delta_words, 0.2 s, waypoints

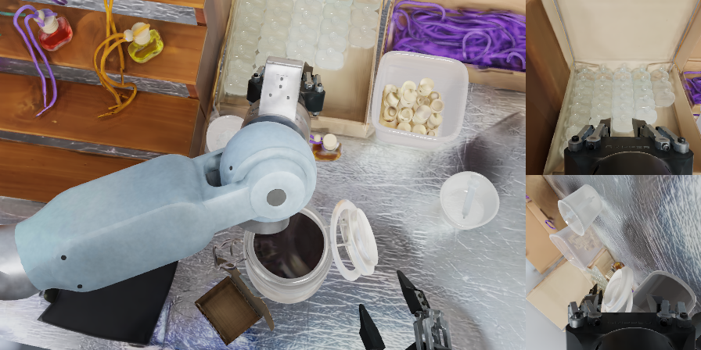R 140 891 101, -26 40 88, -55 68 -48, 68. L 39 926 407, 12 71 70, 99 0 -16, 31. Camera 1008, 0 96 27, 100 0 0

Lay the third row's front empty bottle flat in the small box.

R left 2 down 4 away 8 close 1 L right 2 down 6 away 4 tipaway 0 close 1
